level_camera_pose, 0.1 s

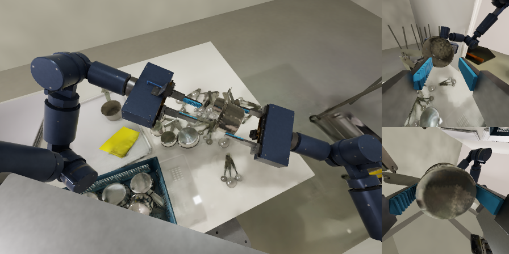R 114 427 264, -95 -18 26, -29 17 -94, 82. L 7 390 272, 93 28 -24, -25 -1 -97, 44. Base. Head 15 60. Camera 709, 0 87 50, 100 1 0
R528607316405482526471517406082 L502598318593528476475499403044 B500500500 E500500

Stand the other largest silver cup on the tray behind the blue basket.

R530606319406476526470516406064 L503597317593526475474499403044 E499499
